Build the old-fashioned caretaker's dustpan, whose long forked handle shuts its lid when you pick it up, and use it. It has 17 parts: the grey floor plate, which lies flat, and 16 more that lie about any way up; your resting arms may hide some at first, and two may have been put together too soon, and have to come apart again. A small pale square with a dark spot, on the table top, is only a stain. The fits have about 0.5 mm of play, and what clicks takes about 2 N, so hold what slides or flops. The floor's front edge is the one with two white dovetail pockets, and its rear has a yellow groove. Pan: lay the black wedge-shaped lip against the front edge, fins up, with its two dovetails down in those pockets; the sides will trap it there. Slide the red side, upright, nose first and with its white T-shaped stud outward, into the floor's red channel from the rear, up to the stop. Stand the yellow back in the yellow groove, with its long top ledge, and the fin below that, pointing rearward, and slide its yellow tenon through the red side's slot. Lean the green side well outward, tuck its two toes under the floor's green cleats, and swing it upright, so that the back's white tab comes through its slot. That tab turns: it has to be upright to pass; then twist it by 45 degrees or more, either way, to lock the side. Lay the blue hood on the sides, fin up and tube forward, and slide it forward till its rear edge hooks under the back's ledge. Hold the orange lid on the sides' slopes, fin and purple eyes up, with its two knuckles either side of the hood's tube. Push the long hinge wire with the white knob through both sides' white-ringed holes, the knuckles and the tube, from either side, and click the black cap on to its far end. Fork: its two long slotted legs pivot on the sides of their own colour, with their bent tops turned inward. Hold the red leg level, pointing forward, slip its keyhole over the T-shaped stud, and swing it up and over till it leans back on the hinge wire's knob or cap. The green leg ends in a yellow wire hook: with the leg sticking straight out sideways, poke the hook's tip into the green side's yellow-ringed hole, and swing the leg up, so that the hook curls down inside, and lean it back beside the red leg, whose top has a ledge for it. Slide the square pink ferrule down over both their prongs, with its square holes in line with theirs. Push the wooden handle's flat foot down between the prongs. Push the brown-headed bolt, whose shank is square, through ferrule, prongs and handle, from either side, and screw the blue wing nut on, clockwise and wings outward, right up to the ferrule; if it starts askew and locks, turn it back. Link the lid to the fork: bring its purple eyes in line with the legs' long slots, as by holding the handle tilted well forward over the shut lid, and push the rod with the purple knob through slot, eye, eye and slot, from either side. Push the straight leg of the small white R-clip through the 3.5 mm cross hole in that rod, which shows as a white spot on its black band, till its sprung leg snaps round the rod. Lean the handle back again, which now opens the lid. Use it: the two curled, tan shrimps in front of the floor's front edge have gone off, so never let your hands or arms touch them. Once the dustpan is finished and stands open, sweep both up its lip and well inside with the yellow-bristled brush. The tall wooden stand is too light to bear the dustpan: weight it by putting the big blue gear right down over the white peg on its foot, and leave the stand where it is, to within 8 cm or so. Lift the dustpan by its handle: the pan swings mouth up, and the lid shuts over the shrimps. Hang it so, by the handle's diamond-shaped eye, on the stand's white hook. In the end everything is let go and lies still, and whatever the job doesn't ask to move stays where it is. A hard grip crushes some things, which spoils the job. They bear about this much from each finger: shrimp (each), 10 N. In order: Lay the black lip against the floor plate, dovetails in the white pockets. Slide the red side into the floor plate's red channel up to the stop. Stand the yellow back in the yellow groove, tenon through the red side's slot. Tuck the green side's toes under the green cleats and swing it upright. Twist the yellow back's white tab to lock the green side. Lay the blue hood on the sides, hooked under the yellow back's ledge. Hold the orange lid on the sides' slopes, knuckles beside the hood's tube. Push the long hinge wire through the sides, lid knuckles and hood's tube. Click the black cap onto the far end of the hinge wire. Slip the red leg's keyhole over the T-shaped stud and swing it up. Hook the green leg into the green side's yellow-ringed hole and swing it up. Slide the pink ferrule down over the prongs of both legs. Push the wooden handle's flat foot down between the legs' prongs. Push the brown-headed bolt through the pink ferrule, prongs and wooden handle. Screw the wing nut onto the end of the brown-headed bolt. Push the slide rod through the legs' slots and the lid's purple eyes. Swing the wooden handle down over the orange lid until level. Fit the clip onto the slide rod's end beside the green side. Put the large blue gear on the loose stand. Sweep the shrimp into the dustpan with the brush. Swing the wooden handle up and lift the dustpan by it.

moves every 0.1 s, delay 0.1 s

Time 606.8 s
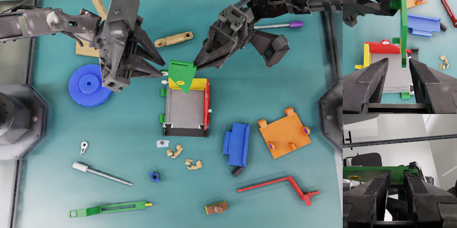C577 R505630308437478426515403517014 L490635307579558478488479403021

L512506495501499500500
L511504497
L510502497
L510501497
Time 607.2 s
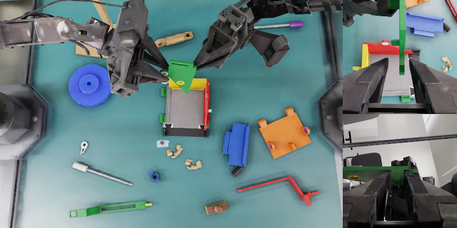C577 R505630308437478426515403517014 L492638306578559479490479403021

L510500496
L510500496
L511500496
L510501496
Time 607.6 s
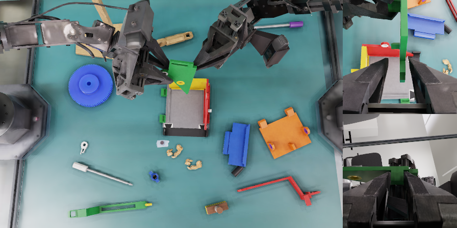C577 R505630308437478426515403517014 L494640306578559479490479403021

L508499497
L505497497
L504496498
L504495498
